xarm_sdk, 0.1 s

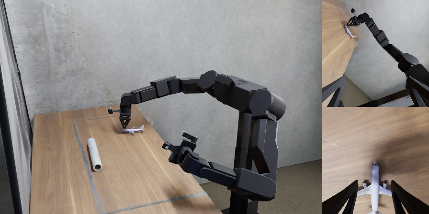R 504 -566 54, 8 -2 -100, -38 -93 -1, 52. L 496 76 213, -26 -96 5, -43 16 89, 99. Base. Camera 1168 1186 852, -44 -83 -34, -89 46 0
right.set_servo_cartesian([504.1, -565.8, 54.2, -179.3, -4.9, -22.1])
right.set_gripper_position(442)
left.set_servo_cartesian([496.1, 76.0, 213.3, 86.9, -27.1, -13.8])
left.set_gripper_position(844)
base.move(0.0, 0.0, 0.0)

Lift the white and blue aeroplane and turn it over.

right.set_servo_cartesian([507.6, -564.4, 39.5, -179.1, -5.0, -22.0])
right.set_gripper_position(383)
left.set_servo_cartesian([495.9, 76.0, 213.4, 86.8, -27.2, -13.8])
